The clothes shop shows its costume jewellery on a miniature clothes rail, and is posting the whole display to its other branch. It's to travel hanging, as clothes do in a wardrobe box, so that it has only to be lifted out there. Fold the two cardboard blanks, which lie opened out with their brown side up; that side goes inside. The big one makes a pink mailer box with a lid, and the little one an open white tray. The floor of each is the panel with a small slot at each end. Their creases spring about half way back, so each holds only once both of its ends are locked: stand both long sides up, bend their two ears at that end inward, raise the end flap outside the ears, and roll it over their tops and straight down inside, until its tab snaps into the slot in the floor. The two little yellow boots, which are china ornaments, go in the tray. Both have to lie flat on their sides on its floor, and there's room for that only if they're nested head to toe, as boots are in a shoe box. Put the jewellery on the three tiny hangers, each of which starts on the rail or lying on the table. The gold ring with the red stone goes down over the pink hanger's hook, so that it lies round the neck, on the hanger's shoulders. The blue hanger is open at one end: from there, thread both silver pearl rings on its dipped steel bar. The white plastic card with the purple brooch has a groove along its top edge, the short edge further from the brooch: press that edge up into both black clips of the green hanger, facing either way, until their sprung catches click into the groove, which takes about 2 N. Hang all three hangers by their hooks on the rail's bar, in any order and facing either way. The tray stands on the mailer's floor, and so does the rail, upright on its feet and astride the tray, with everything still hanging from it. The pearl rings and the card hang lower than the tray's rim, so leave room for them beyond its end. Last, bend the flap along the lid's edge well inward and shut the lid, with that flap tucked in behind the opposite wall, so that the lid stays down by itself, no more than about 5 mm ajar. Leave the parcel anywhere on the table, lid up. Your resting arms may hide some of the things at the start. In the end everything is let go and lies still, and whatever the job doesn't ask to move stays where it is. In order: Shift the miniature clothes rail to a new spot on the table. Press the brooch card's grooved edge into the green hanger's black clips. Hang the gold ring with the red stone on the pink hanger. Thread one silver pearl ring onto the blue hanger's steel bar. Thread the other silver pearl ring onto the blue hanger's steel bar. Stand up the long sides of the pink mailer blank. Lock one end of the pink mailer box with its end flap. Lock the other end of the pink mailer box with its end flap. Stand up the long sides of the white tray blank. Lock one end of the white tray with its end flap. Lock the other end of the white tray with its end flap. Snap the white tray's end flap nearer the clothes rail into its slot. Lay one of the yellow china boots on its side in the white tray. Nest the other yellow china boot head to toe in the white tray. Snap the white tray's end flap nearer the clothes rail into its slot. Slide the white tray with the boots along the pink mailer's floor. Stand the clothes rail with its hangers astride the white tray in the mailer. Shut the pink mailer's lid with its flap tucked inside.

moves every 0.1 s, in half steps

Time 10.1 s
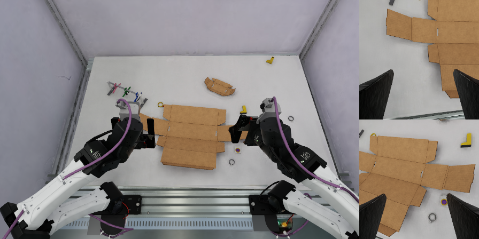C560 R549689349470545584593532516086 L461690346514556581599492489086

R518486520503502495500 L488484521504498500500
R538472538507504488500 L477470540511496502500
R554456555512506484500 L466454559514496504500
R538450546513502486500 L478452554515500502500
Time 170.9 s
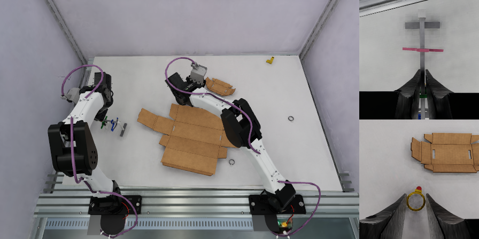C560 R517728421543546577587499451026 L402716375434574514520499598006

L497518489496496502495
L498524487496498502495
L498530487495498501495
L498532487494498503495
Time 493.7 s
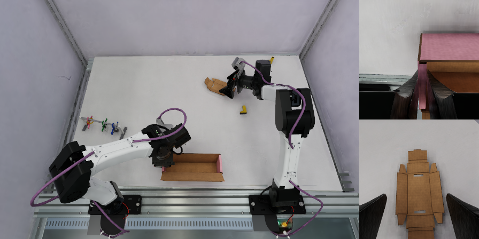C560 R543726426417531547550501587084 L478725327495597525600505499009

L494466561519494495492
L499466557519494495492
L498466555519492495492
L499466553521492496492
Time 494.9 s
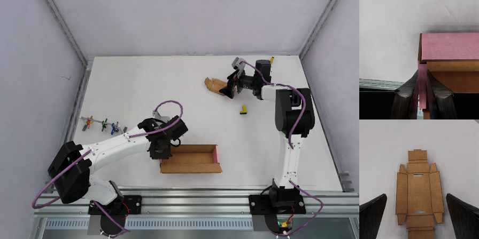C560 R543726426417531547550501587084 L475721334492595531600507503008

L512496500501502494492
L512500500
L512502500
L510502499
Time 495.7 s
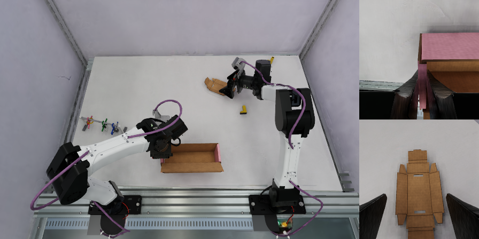C560 R543726426417531547550501587084 L477720335495594533600504503008

hold
hold
hold
L498510499
L498518499
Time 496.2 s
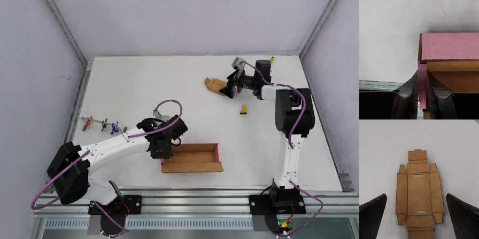C560 R543726426417531547550501587084 L477721335495595532600504503008

L498516499
L497522498
L492528493
L491532492
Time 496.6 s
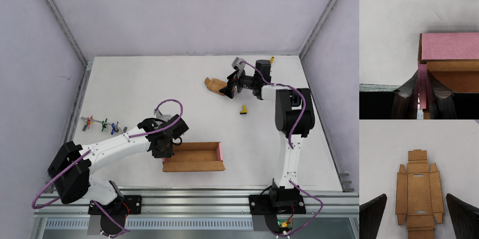C560 R543726426417531547550501587084 L478721336497594534600502503008

L487536490
L485536489495500504492
L485536489
L485530489
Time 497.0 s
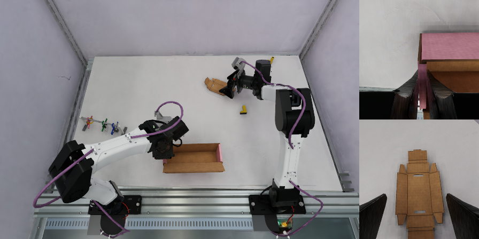C560 R543726426417531547550501587084 L479724336497594533600502503008

L487524490
L487520490
L485518489497500505492
L484518488497500505492
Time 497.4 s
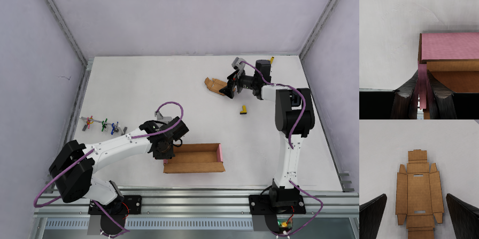C560 R543726426417531547550501587084 L479724336498594533600501503008

L484518488496500507492
L485516489497500505492
L489510491
L488508493
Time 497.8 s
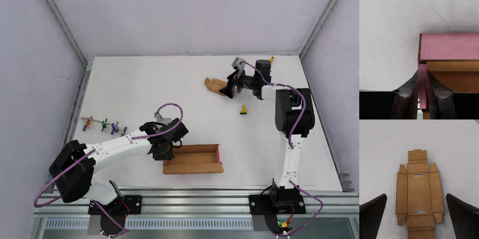C560 R543726426417531547550501587084 L478726335498594533600501503008

L488504493
L488504493497500505492
L488504493
L490504494
L490504494
L491504495
L491504495
L491504495
L493504496
L493504496
L493504496
L493504496
L493504496
L493502496
L493502496
L496502495498500503522
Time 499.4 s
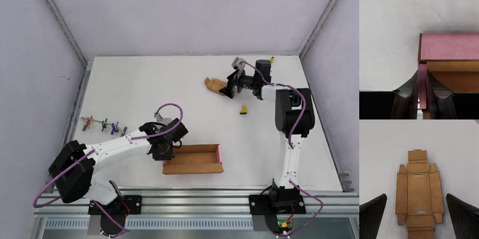C560 R543726426417531547550501587084 L478726335498594533600501503009

L498502496498500503522
L498484496498500503520
L518452513506500494500
L530428524513498486500
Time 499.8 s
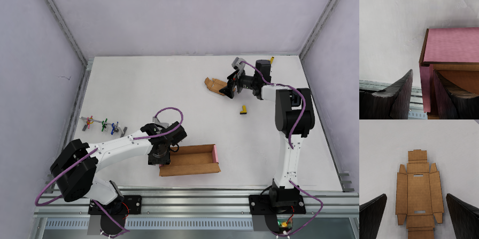C560 R543726426417531547550501587084 L472728331488596526599512502029

L539410532515498483500
L544402535517498480500
L543398534517498480500
L538418529517498480500
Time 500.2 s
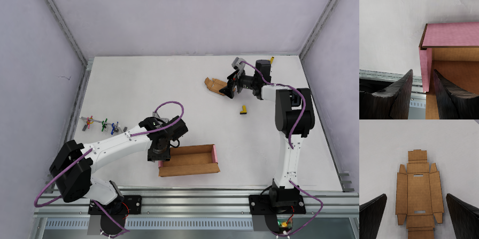C560 R543726426417531547550501587084 L473720331488596525599512502029

L537438528517498480500
L535454527517498480500
L538458529517498480500
L544460532518498478500
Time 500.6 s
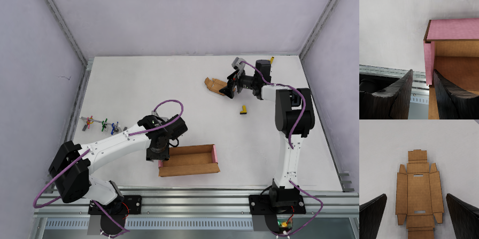C560 R543726426417531547550501587084 L472718330487596524599513502029

L545460533519498476500
L542462531518498478500
L532472525515498483500
L522486518509500489500
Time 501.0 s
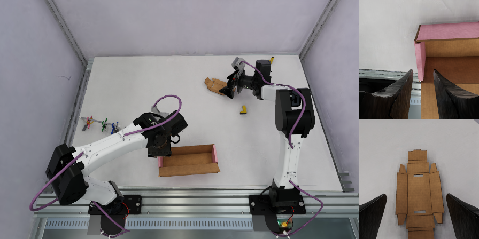C560 R543726426417531547550501587084 L476713334494595531600506502029

L513498510505498496500
L507504504
L503504502
L502504501
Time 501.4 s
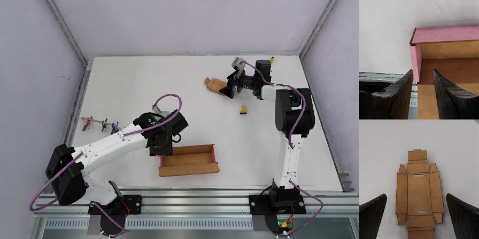C560 R543726426417531547550501587084 L477712334496594532600504502029

L500504500
L498504499
L498504499
hold
